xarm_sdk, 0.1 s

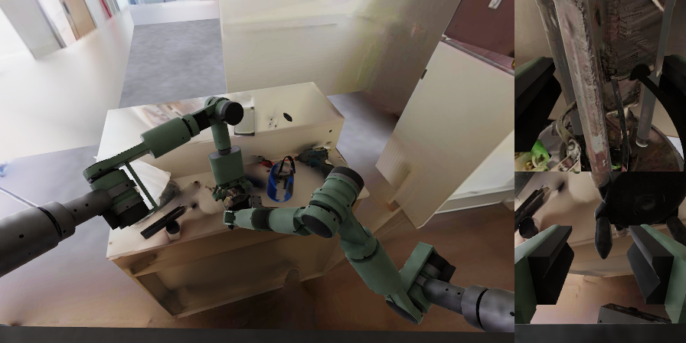R 453 53 135, 48 44 -76, 19 -90 -39, 36. L 586 79 22, -25 -12 -96, 49 -87 -2, 58. Base. Head 0 48. Camera 105 0 709, 67 1 -74, 1 -100 0
right.set_servo_cartesian([453.2, 52.7, 135.2, -152.7, -30.8, -2.9])
right.set_gripper_position(410)
left.set_servo_cartesian([586.4, 78.9, 22.1, -178.8, 16.2, 29.6])
left.set_gripper_position(651)
base.move(0.0, 0.0, 0.0)
head.move(0.0, 48.0)

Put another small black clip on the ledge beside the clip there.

right.set_servo_cartesian([453.4, 57.6, 121.6, -152.8, -30.8, -2.6])
right.set_gripper_position(425)
left.set_servo_cartesian([586.4, 78.8, 22.1, -178.8, 16.2, 29.7])
left.set_gripper_position(183)
base.move(-0.1, -0.2, 0.0)
